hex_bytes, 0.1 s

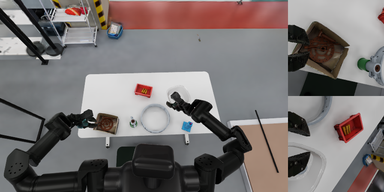R 224 1091 450, -32 75 58, 73 -19 65, 40. L -347 1109 266, 39 91 15, 36 0 -93, 18. Camera 1227, 1 91 41, 100 -2 0

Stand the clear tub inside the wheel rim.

7FF7F98147EC7EF82C963800800800800800800CEF
